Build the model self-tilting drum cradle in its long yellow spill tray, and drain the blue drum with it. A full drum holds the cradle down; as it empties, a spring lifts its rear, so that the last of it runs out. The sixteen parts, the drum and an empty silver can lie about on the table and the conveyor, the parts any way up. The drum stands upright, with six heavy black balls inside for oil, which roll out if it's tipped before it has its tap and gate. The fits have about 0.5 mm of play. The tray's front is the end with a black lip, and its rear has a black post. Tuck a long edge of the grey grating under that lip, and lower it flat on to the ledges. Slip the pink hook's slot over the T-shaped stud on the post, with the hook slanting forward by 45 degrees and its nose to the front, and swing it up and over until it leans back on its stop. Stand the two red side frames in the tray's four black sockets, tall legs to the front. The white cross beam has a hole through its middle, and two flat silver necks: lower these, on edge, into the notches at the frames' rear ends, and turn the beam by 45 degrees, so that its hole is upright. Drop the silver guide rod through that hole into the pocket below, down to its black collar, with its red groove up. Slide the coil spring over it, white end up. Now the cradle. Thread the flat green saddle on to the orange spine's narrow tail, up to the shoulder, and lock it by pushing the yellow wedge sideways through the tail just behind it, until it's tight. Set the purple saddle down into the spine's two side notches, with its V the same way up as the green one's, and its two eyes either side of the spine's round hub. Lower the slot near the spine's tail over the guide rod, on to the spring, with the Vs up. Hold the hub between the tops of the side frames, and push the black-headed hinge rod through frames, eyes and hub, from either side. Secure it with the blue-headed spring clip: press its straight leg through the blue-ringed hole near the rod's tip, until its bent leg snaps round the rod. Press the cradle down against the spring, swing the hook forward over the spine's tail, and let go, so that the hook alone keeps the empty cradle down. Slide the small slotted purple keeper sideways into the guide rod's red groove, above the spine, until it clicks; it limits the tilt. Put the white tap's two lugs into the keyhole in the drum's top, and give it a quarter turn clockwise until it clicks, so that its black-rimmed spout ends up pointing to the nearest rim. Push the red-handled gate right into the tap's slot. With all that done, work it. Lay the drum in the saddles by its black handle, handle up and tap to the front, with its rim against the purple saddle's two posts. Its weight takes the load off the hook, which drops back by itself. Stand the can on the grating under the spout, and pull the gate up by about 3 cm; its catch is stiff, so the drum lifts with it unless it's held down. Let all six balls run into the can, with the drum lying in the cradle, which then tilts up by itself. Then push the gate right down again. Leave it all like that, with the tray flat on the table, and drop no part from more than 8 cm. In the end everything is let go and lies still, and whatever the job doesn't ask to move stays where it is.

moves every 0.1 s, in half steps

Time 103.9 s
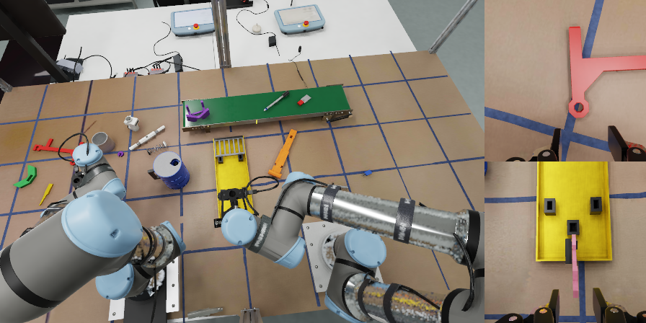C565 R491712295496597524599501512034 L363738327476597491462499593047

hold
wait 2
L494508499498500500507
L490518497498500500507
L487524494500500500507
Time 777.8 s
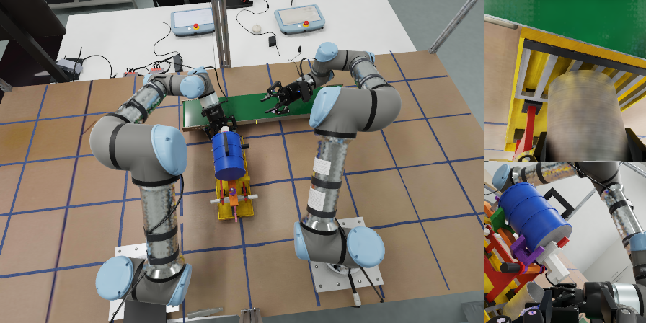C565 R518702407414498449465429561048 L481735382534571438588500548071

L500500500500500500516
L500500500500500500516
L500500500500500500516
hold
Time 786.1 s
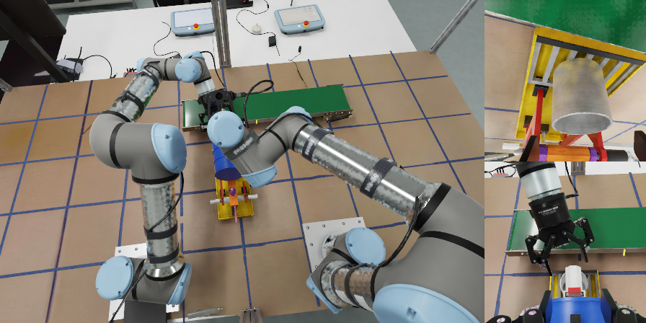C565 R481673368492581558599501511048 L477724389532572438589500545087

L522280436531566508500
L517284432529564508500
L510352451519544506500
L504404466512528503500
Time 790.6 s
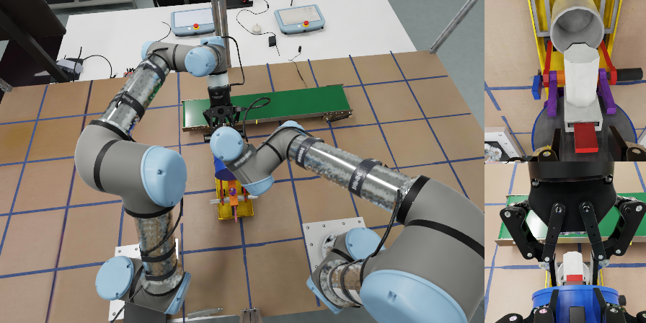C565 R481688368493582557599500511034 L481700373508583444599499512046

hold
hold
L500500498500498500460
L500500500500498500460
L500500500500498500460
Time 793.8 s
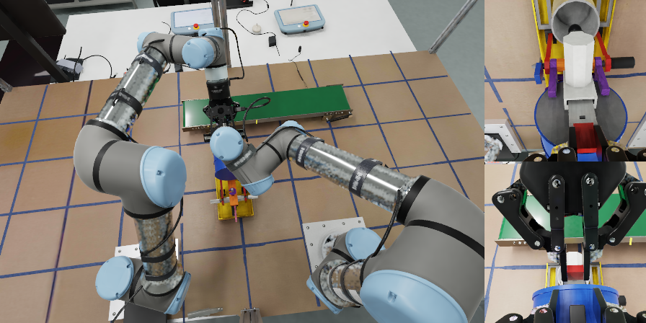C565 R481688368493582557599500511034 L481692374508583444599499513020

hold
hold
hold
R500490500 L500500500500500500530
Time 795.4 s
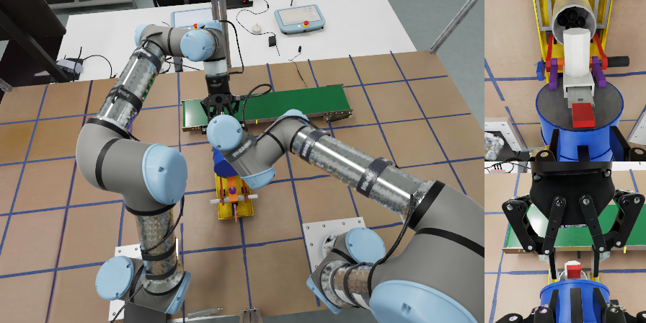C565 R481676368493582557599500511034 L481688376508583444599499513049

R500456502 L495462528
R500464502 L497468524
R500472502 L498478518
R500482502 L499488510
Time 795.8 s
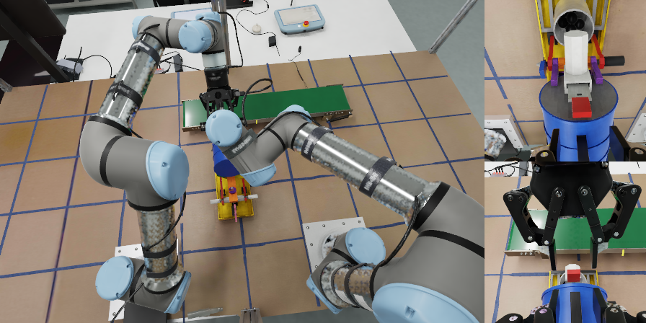C565 R481672368493582557599500511034 L480683379508583444599499513049

R500488502 L499494506
R500492500
R498494500
R498496500
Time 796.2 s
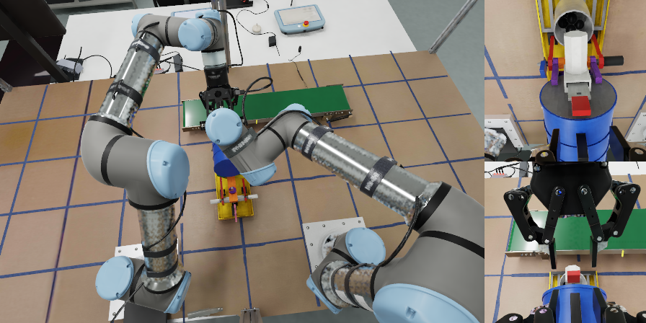C565 R481671368493582557599500511034 L480683380508583444599499513049

hold
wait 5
R503504488496500500500
R505506476494500499500
R506506465490500499500
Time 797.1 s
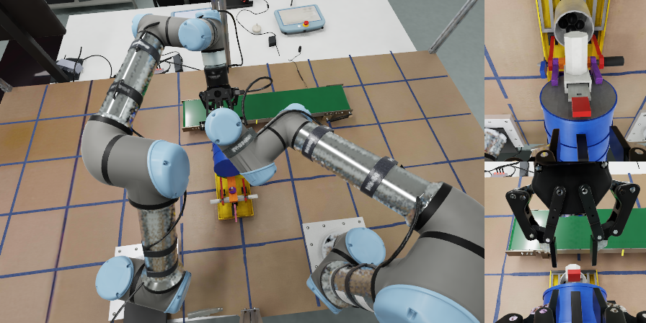C565 R481671367493582557599500511034 L480683380508583444599499513049

R507508457488500499500
R508508453486500498500
R506508450486500498500
R506508448486500498500
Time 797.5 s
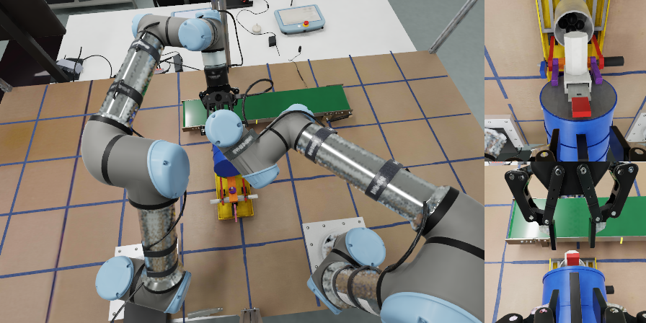C565 R482672362494585552599500511034 L480683380508583444599499513049

R505506456488500499500
R505512460490500499500 L500508500494500499500
R504520464492500499500 L500516502490500499500
R504524468492500499500 L500522504486502498500
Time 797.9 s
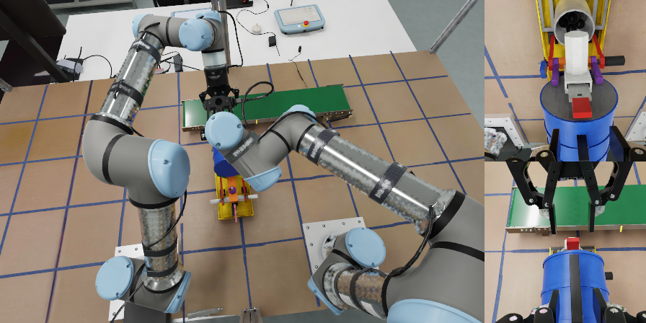C565 R483673357494587549599500511034 L480684380508582443599499513049

R506530468494500499500 L499526506484502498500
R506530470494500499500 L501526506486502498500
R505528472 L501524506486502498500
R503526476 L501522506488500499500
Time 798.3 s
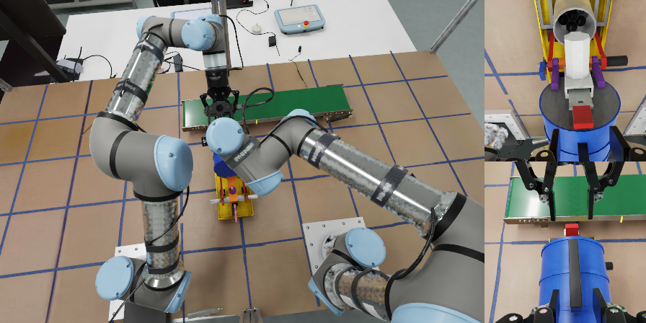C565 R483676354495588546599500511034 L480687380508578438599499512049

R503524478496500500500 L499520506488500499500
R502522480 L500518504488500499500
R502518482 L500516504490500499500
R502518486 L500514500492500499500
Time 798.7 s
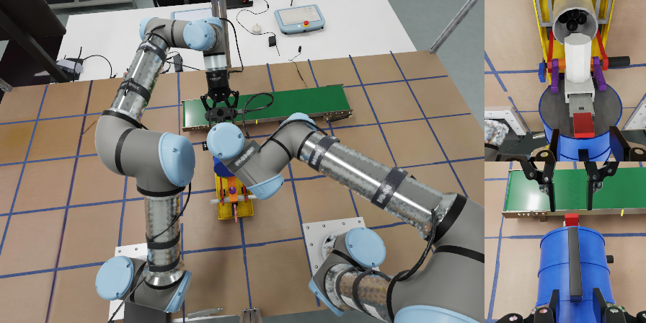C565 R484679351495589545599500511034 L480689381509575434599499512049

R501516488 L502512498
R501516492 L502510496
R501516494 L502508496
R503514494 L501508494
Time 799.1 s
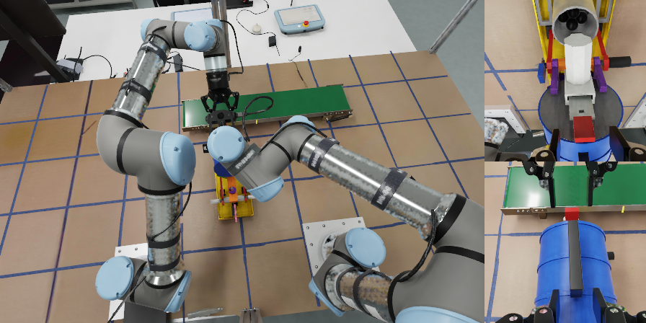C565 R484681350495589545599500511034 L480690381509574433599499512049

R503514494 L501508494
R502514496 L501506494
R500512496 L502504496
R500510496 L502502496
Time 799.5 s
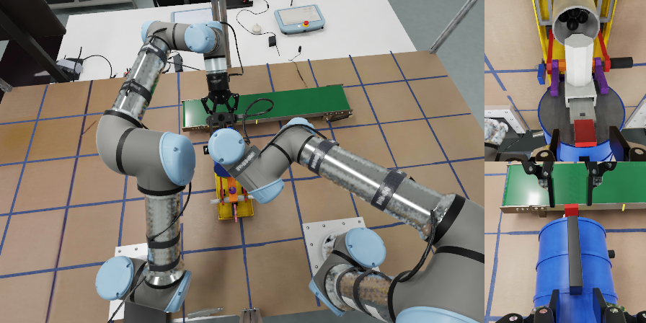C565 R484682350495589545599500511034 L480691380509574433599499512049

R500508498 L502502496
R500506498 L503502494
R500506498 L503502494
R500506498 L503504494
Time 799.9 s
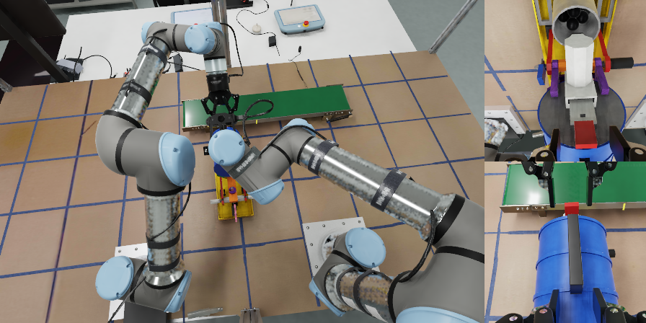C565 R484683349495589545599500511034 L480692380509574433599499512049

R500506500 L503504494
R502506500 L503504494
L503504492
L503504492
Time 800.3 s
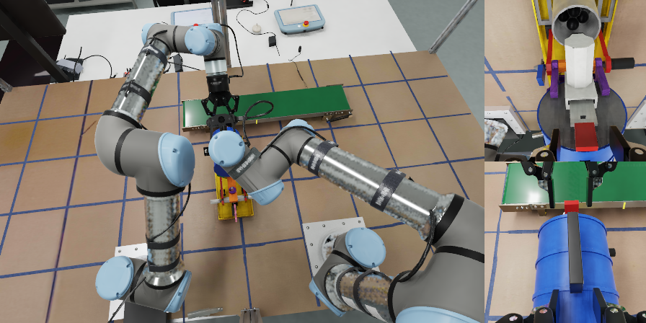C565 R484683349495589545599500511034 L480693379509574433599499512049

R500502500 L503504492
L503502494
L502502496
hold
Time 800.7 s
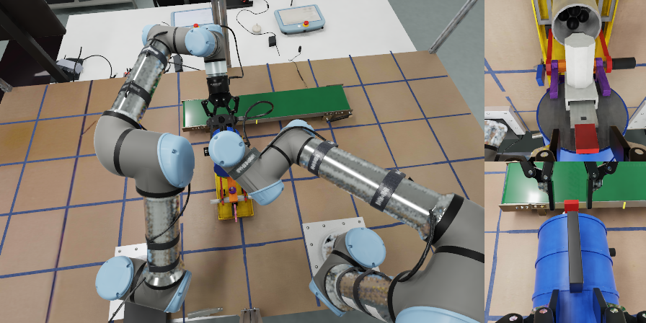C565 R484684349495589545599500511034 L480693378509574433599499512049

hold
hold
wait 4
L500498500500500500460
L500500500500500500460
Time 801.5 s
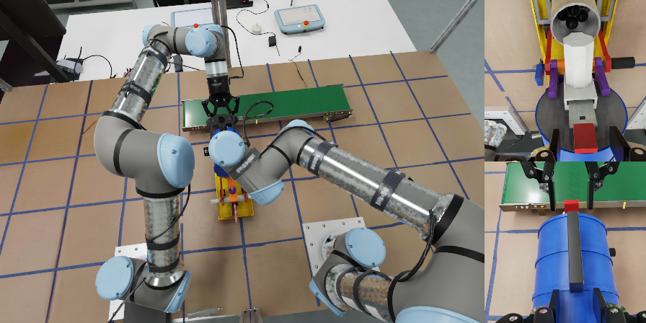C565 R484684349495589545599500511034 L480693378509574433599499512049

L500500500500500500460
hold
L500500500500500500462
L500500500500500500479
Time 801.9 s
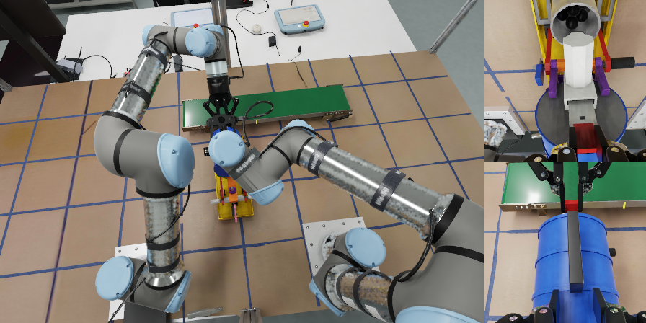C565 R484684349495589545599500511034 L480693378509574433599499512020

L500500500500500500479
L500500500500500500479
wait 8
L500506498
L500512498
L500512498
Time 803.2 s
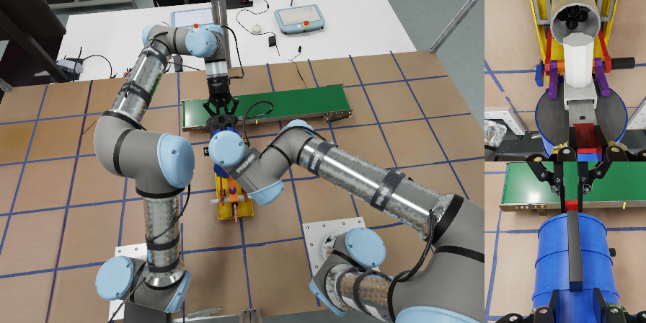C565 R484684349495589545599500511034 L480693378509574433599499512020

L500516496
L500516496
L500518496
L500518496
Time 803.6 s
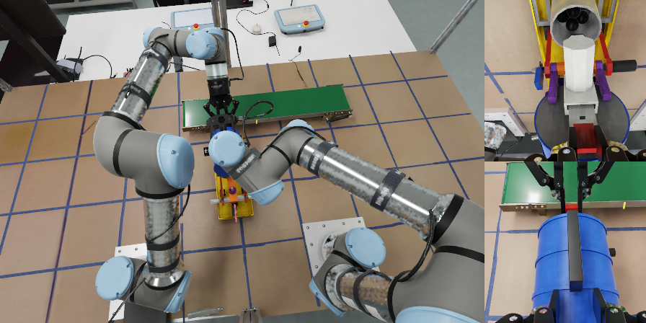C565 R484684349495589545599500511034 L480695378509574433599499512020

L500518496
L500516496
L500514496
L500512496
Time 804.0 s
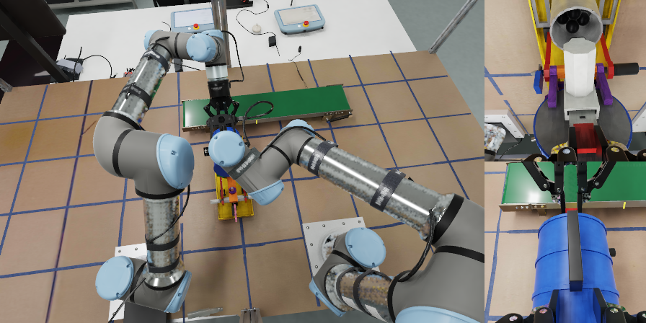C565 R484684349495589545599500511034 L481697377509574433599499512020

L500510498
L500510498
L500510498
L500510498
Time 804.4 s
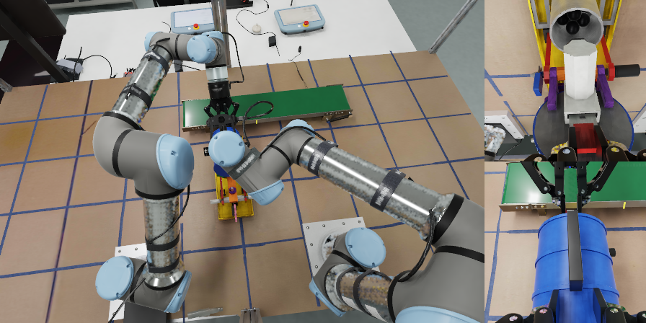C565 R484684349495589545599500511034 L481698377509574433599499512020

L500510498
L500510498
L500510498
L500510498
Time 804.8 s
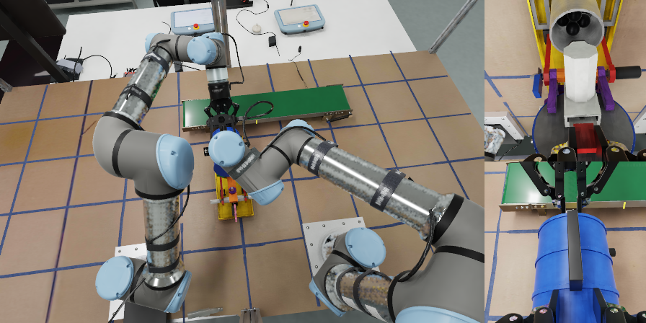C565 R484684349495589545599500511034 L481699377509574433599499512020

L500508498
L500508498
L500508498
L500510498
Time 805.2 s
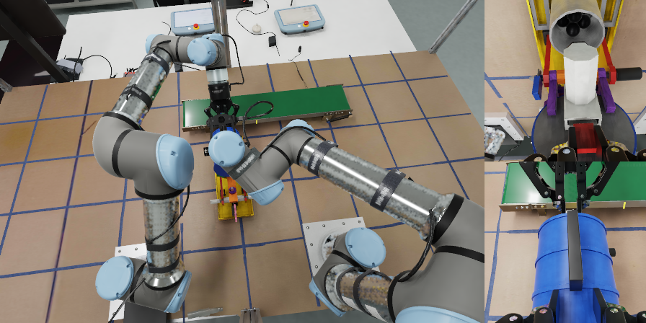C565 R484684349495589545599500511034 L481700377509574433599499512020

L500508498
L500506498
L500504498
hold
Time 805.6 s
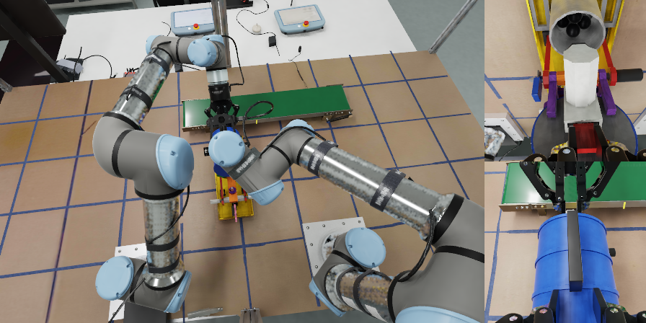C565 R484684349495589545599500511034 L481701376509574433599499512020

hold
hold
hold
R500500500498500500540 L500500500500500500540
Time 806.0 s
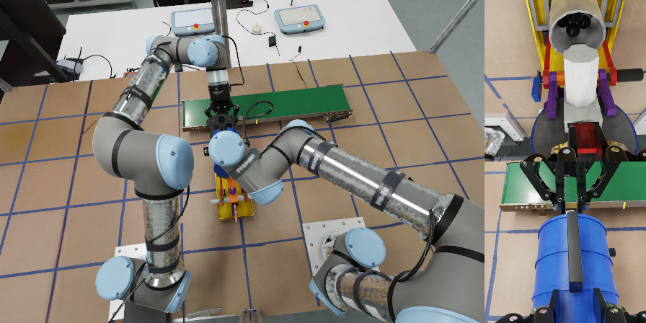C565 R484684349495589545599500511034 L481701376509574433599499512020

R500500500498500500540 L500500500500500500540
R500500500498500500540 L500500500500500500540
R500500500500500500540 L500500500500500500540
R500500500500500500540 L500500500500500500540
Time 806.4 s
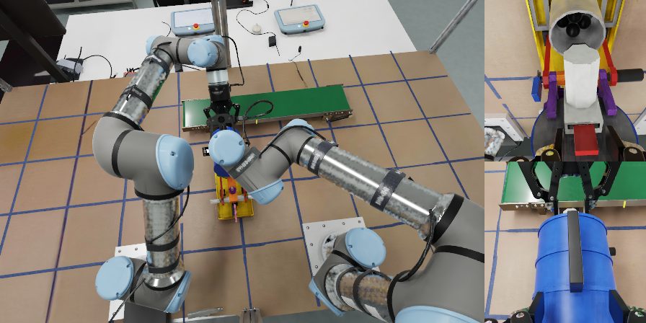C565 R484684349495589544599500511068 L481701376509574433599499512050

R500500500500500500525 L500500502500500500540
R500500500500500500514 L500500502500500500529
R500500500500500500514 L500500502500500500527
L500500502500500500523
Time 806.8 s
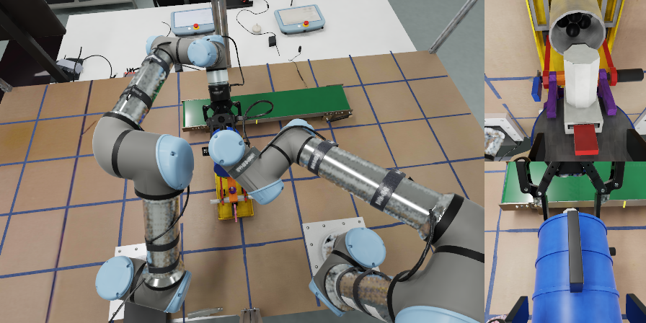C565 R484684349495589544599500511088 L481701376509574433599499512081

L500500500500500500511
hold
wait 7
L499490508
L498482516
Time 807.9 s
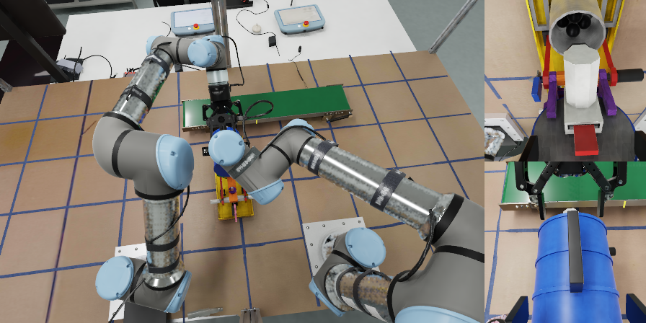C565 R484684349495589544599500511088 L481701376509574433599499512087

L497472524
L496466530
L494464533
L494462535
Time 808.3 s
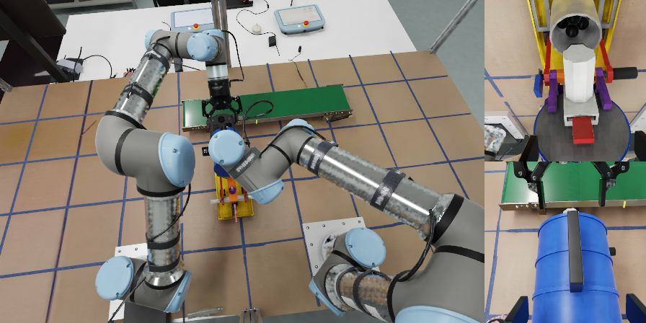C565 R484684349495589544599500511088 L480697379509574433599499512087

L494462535
L494466533
R500488502 L495474524
R499476506 L496484516
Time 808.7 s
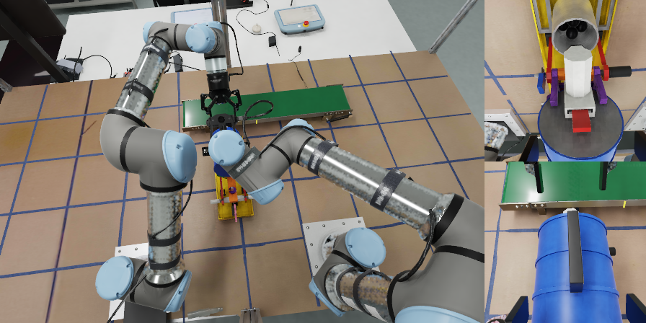C565 R484683349495589544599500511088 L480693383509574433599499512087

R499464508 L497490510
R499458508 L497494506
R499456508 L498496504
R499458508
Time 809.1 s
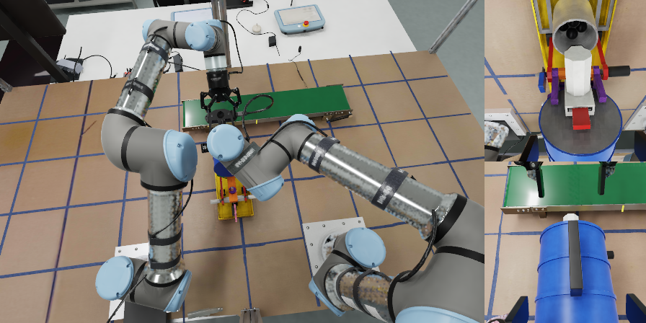C565 R484679350495590544599500511088 L480692384509574433599499512087

R499462506
R499466506
R499468506
R499470506
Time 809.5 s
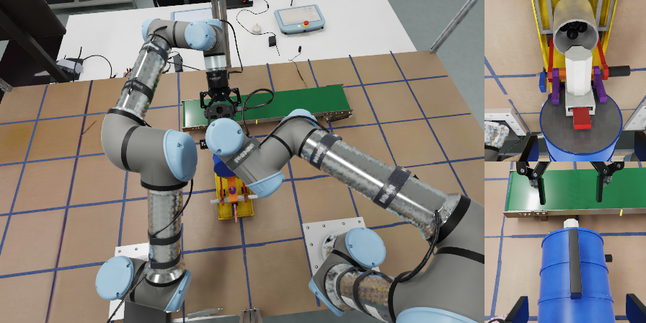C565 R483676351495590544599500511088 L480692384509574433599499512087

R500472504
R500474504
R500476504
R500478504
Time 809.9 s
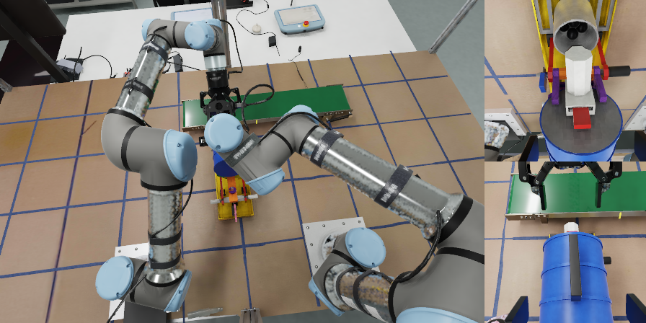C565 R483672351495590544599500511088 L479692384509574433599499512087

R500480502
R500482502
R500484502
R500486502
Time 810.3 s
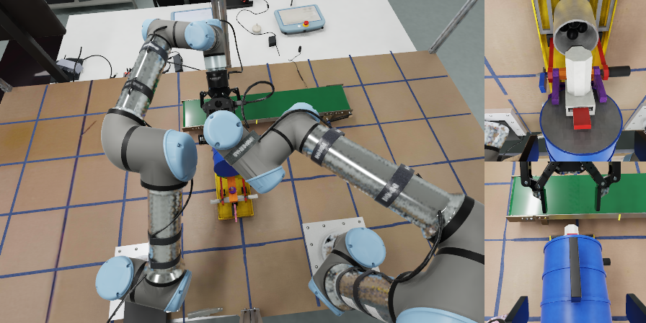C565 R483670352495590544599500511088 L479692384509574433599499512087

R502488502
R502488502
R502488502
R500488502
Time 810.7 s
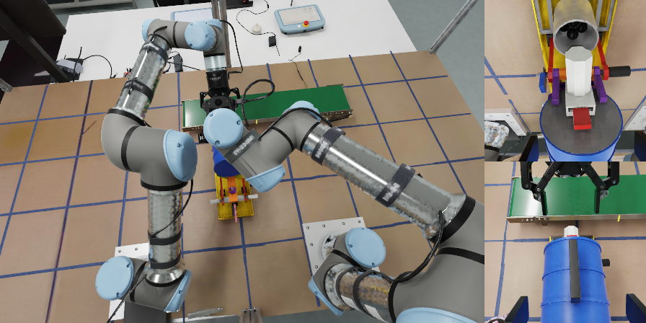C565 R483669352495590544599500511088 L479692384509574433599499512087

R500488502
R500488502
R500490500
R500490500
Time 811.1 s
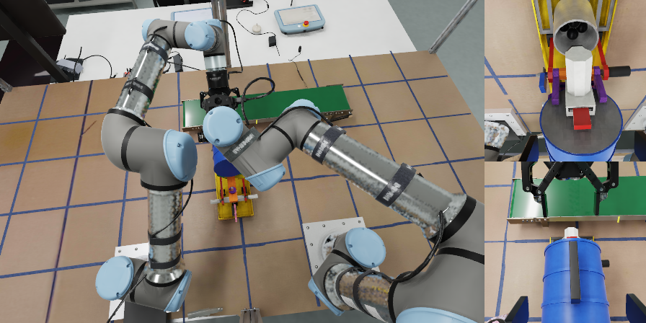C565 R483668352495589544599500511088 L479692384509574433599499512087

R500490500
R500490502
R500490502
R500492502
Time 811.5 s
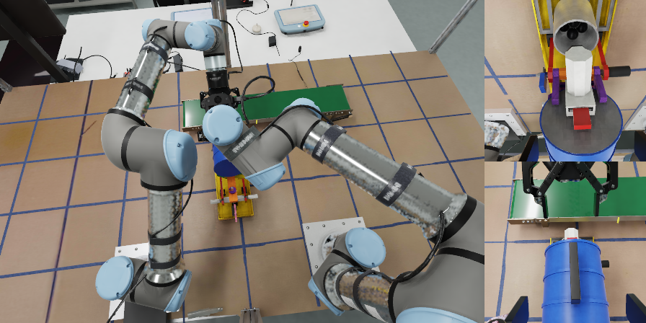C565 R483667352495589544599500511088 L479692384509574433599499512087

R500494500
R500496500
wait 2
L508490499510508501500
L531464496532528502500
L561420496564556504500
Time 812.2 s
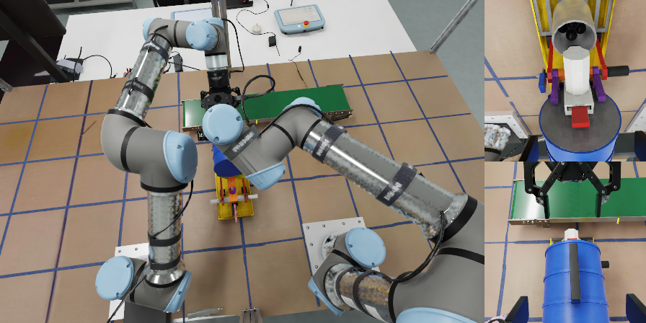C565 R483667353495589544599500511088 L481691384506577436600499508087

L591366495596580508500
L614314492616592508500
L618286489620590509500
L592324489592566505500
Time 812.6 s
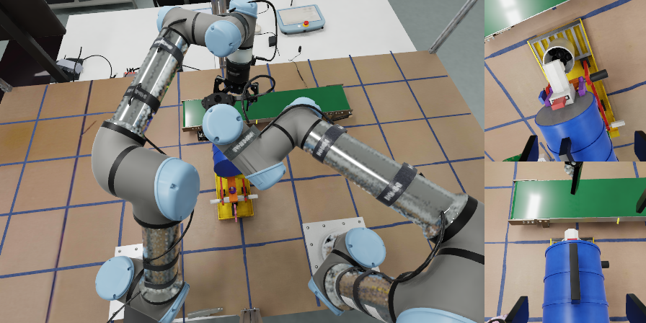C565 R483666353495589544599500511088 L493672383487596476596506474087

L572354489570548503500
L545406492544528501500
L527444493526516501500
L515470496514508500500
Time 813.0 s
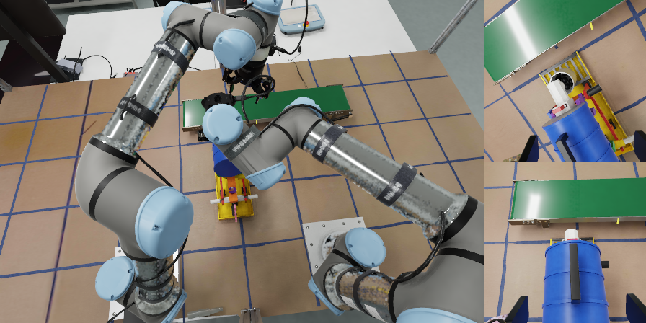C565 R483666353495589544599500511088 L499658382485599501591514462087

L506486499506504501500
L502494500
hold
hold
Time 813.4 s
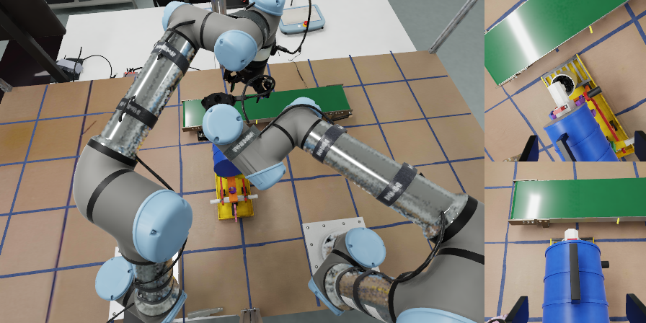C565 R483666353495589544599500511088 L500657382484599503591515461087

hold
hold
hold
hold
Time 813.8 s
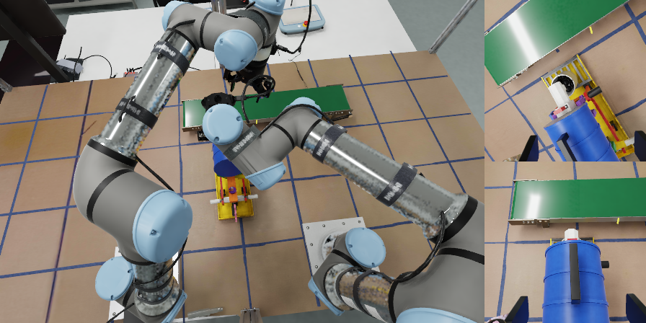C565 R483666353495589544599500511088 L500657382484599503591516461087

hold
hold
hold
hold
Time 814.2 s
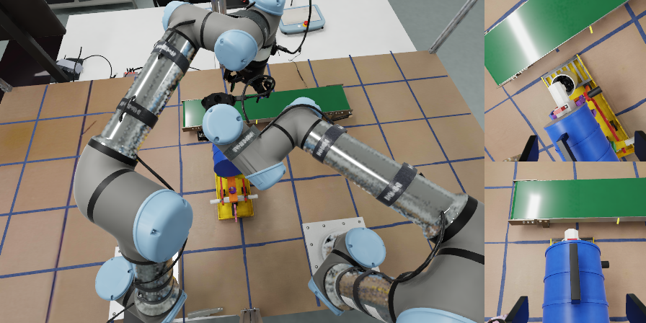C565 R483666353495589544599500511088 L500657382484599503591516461087

hold
hold
hold
hold
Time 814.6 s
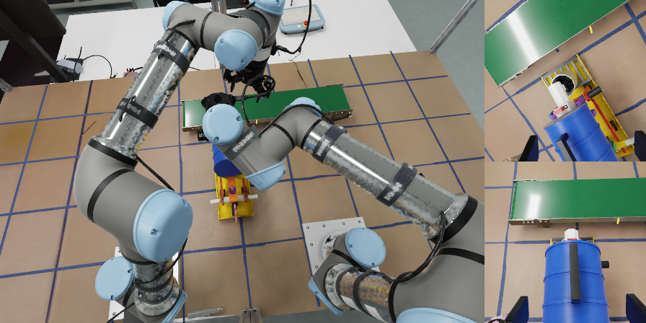C565 R483666353495589544599500511088 L500657382484599503591515461087

done
